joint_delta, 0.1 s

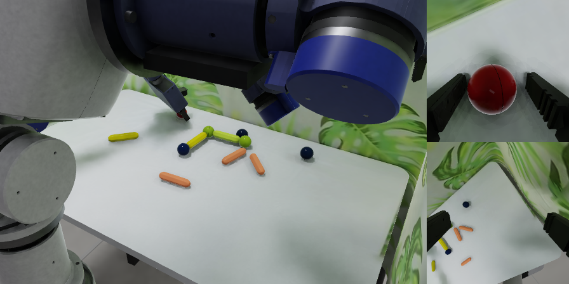R joints -25 120 126 -132 -50 125 -20, 459 -403 354, 29 -2 -96, -64 -75 -18, 82. L joints 28 104 -74 -59 -4 70 10, 642 207 18, 42 -25 -87, -50 -86 0, 53. Camera -346 -452 622, 75 41 -52, 48 -88 0

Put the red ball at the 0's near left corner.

L500500500500500500500501
